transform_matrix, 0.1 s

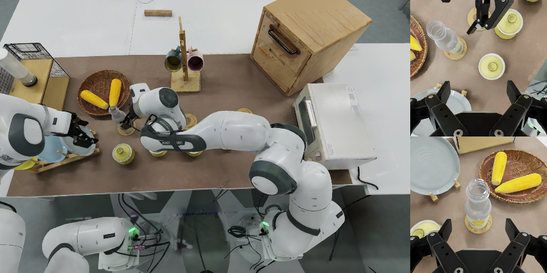R 485 299 171, 24 66 -71, 94 -33 0, 88. L 367 393 251, 19 -29 -94, -84 -54 0, 87. Camera 12 -26 1025, 38 -2 -92, -4 -100 0
right matrix: 0.236 0.942 0.237 0.485 0.672 -0.335 0.661 0.299 0.702 0.004 -0.712 0.171; gripper: 0.088
left matrix: 0.509 -0.839 0.189 0.367 -0.789 -0.544 -0.288 0.393 0.344 -0.003 -0.939 0.251; gripper: 0.087

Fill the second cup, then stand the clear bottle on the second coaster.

right matrix: 0.236 0.942 0.238 0.487 0.671 -0.335 0.661 0.306 0.703 0.004 -0.711 0.161
left matrix: 0.510 -0.839 0.189 0.367 -0.789 -0.544 -0.287 0.392 0.343 -0.003 -0.939 0.251
